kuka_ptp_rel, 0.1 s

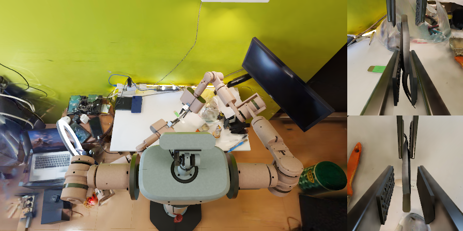R joints -24 96 49 -28 62 93 -112, 479 -39 123, -25 40 -88, 71 70 11, 26. L joints -84 -85 150 -95 47 22 -40, 450 -1 83, 68 -67 -30, -72 -69 -10, 8. Camera -160 49 1291, 47 -2 -88, -1 -100 2

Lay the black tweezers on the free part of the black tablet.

R: PTP_REL {A1 -0.89, A2 -1.28, A3 0.02, A4 -3.07, A5 0.50, A6 0.11, A7 3.62}
R: GRIP(27.7)
L: PTP_REL {A1 1.88, A2 -1.25, A3 -2.61, A4 -0.23, A5 1.17, A6 0.04, A7 0.50}
L: GRIP(0.0)
